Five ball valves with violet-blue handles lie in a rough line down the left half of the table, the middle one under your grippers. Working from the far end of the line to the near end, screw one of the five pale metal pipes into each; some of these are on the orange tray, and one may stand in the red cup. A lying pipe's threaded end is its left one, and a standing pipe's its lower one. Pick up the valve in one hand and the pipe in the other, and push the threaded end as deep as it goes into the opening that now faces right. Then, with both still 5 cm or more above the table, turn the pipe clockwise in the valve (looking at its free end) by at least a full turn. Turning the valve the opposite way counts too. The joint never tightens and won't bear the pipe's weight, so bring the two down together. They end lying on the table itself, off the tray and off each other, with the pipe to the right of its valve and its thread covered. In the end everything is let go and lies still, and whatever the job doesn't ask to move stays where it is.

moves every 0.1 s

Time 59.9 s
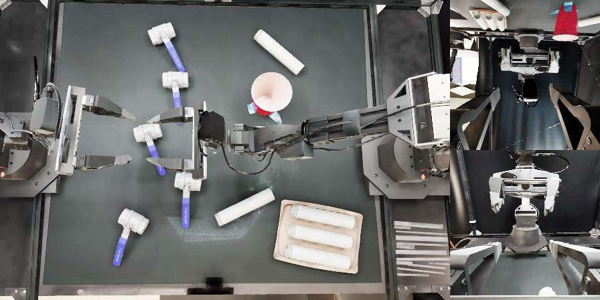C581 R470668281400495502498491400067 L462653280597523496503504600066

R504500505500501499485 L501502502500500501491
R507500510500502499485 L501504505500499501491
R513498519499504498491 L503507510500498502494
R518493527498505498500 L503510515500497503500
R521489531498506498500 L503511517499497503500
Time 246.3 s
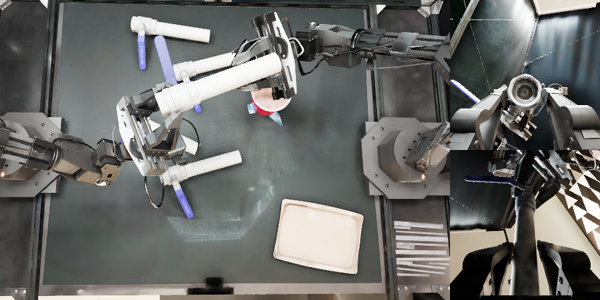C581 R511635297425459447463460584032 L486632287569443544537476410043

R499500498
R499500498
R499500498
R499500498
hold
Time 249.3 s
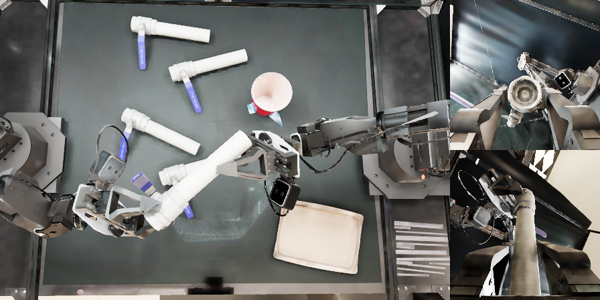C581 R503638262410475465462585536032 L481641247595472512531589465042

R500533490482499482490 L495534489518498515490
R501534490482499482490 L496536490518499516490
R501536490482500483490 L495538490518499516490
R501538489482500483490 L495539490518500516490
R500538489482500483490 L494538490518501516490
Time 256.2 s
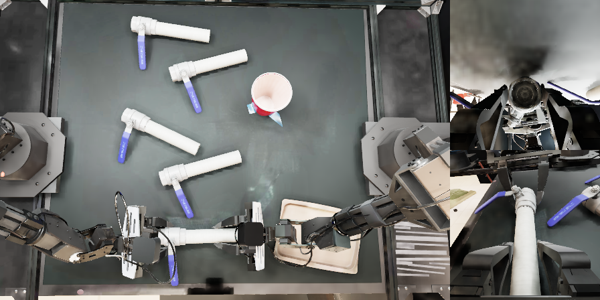C581 R502711232408540497498488401032 L475709231577564504501493600042

R499506505 L498507506
R499505505 L499506506
R499505505 L498506506
R500504504 L498506506
R499504504 L499504505
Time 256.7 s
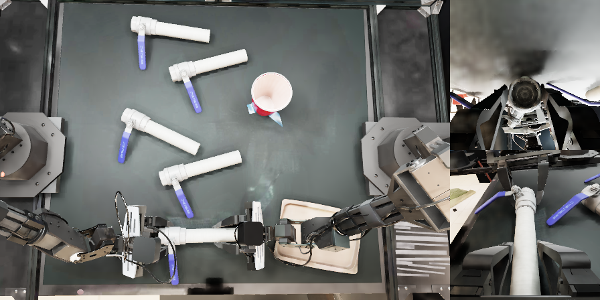C581 R502711232408540498497488401032 L475710231577563504501492600042

R499503503 L498504504
R500502502 L499502503
L499502501
L499502501
L499502501
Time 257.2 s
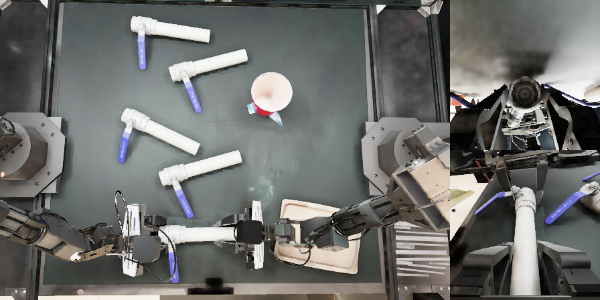C581 R502712233409541499496487401032 L475711232577564505500491600042

hold
hold
hold
R501501500
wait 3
L499501500500500500514
L499501500500500500513
L499501500500500500512
L498502499
L498502498
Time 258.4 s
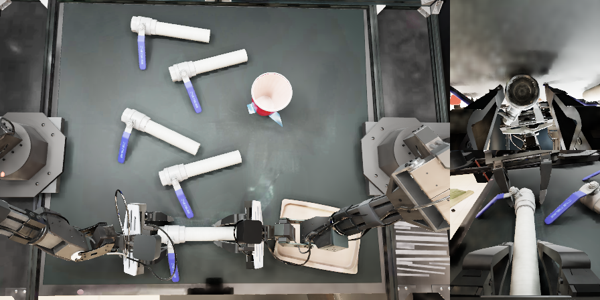C581 R502712233409541499496487401032 L476710233577563506499492600054

L498502499
L498501498
L496501499
R500500499 L494502499
R499500499 L493501499
R498500499 L494499498
R498500500 L495498497
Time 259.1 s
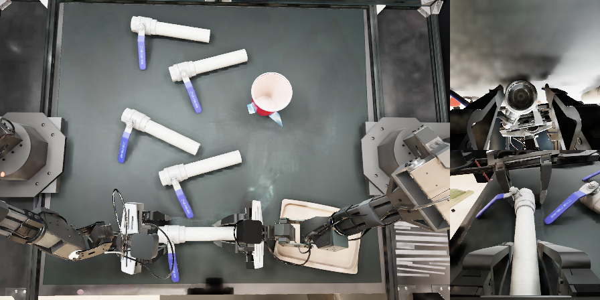C581 R502712233409541499496487401032 L474712233577564506499491600054

R497500500 L498497497
R498500500 L499497497
R498500500 L500497498
R498500500 L500497498
R498500500 L500497498
R498500500 L500497498
L500497499
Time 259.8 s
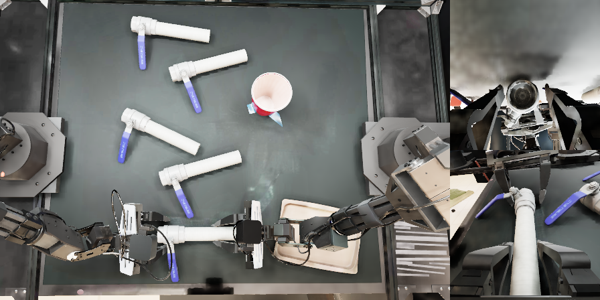C581 R502712233409541499496487401032 L473711233577564506500491600054

hold
hold
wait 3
R500501500500500500520
R500500499500500500520
R500501500500500500518
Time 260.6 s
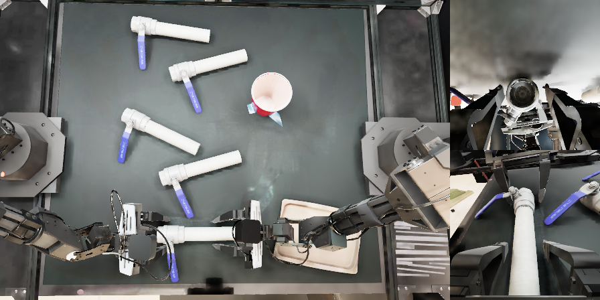C581 R501712233409541499496487401050 L473711233577563505500492600054

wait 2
R500499498
hold
R501493500 L498499499
R503487501 L496498498
R503477499 L489491498
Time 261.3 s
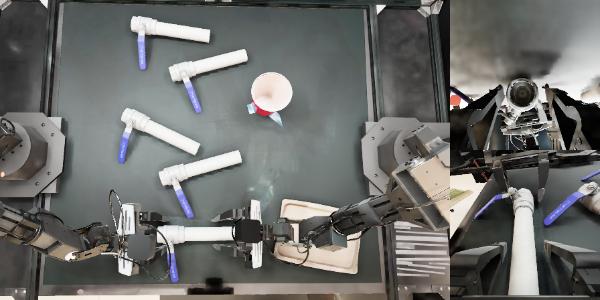C581 R501711233409541499495487401052 L472710233577564506499492600054

R504470498 L484484499
R508465497 L481473499
R512463496500498500500 L479466499
R517455496 L481453498
R521450498 L482445499
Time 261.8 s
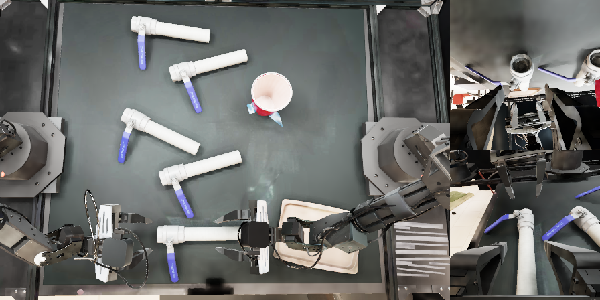C581 R503697233409541500495488401052 L465698232577563505501491600054

R531452498 L481446500
R540458497 L481451500498499501500
R545472497498500499500 L485466498
R544483498 L490478496
R531494499 L496488494
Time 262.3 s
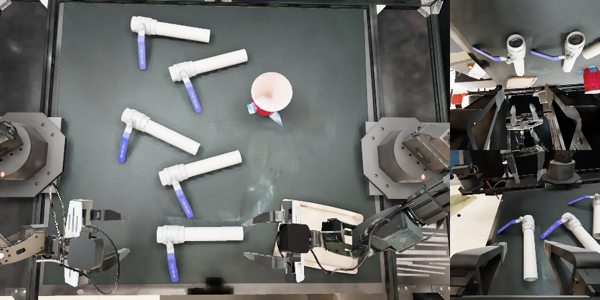C581 R518680232408540499495487401052 L456680235576564506500491600054

R527498500 L499493494
R526501501 L501495493
R526500500 L501496492
R519501499 L502496493
R516502500 L502497493
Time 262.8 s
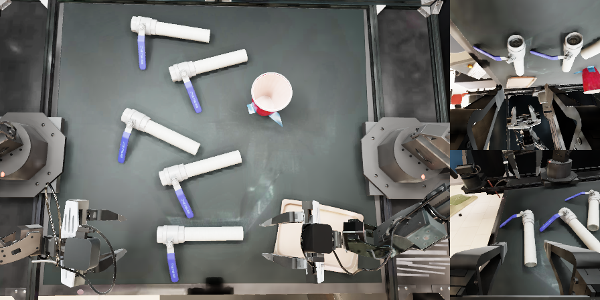C581 R527679232408540500494486401052 L455679235576565506499491600054

R514503501 L502497493
R514503500 L502497492
R513503500 L503498493
R511503500 L503498493
R511503501 L503498493
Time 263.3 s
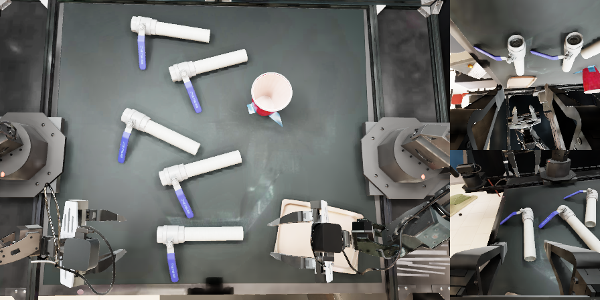C581 R530679233408540500494486401052 L455679234576565506500491600054

R512503500 L502498493
R511503500 L502500494
R508503500 L502501496
R506503500 L501501498
R505504501
